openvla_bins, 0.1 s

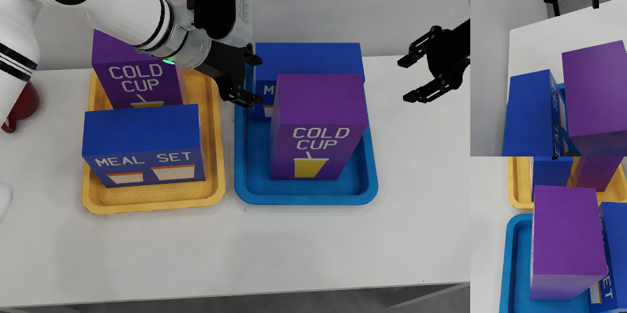R 253 -113 613, -40 31 86, 0 -94 34, 50. L 25 -111 614, 55 14 83, 1 99 -17, 51. Camera 772, 0 -42 -91

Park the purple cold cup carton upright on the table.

125 133 133 128 128 128 206 128 133 133 128 128 128 205
